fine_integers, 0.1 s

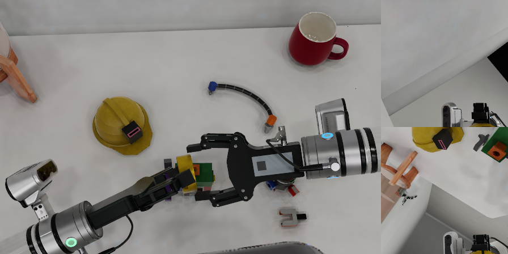R 285 -17 231, 8 96 -26, -85 -7 -52, 61. L 285 9 228, 28 -94 17, -53 0 85, 50. Camera 98 21 775, 43 -5 -90, -12 -99 0
28545,-1715,23060,-16110,9716,6415,6076,28497,909,22787,14200,-1699,6796,4991

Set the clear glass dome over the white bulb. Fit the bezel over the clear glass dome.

28593,-929,22930,-16159,9692,6418,6158,28503,915,22794,14192,-1702,6796,3816
